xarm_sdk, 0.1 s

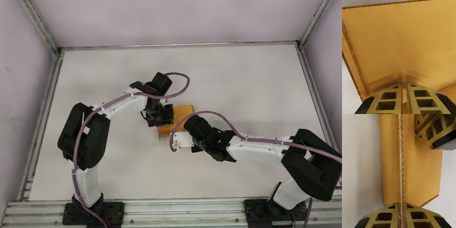R 272 -33 65, 61 31 -73, 75 7 66, 1. L 311 51 54, 3 -32 -95, 4 -95 32, 1. Camera -141 21 943, 49 2 -87, -1 -100 -3
right.set_servo_cartesian([271.5, -32.9, 65.4, 138.0, -11.0, 104.8])
right.set_gripper_position(11)
left.set_servo_cartesian([311.0, 51.3, 53.9, 161.3, -0.8, 2.9])
left.set_gripper_position(7)

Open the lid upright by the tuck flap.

right.set_servo_cartesian([271.3, -32.9, 65.2, 138.0, -10.9, 105.0])
right.set_gripper_position(0)
left.set_servo_cartesian([308.4, 88.9, 87.3, 162.3, -5.9, 3.2])
left.set_gripper_position(137)
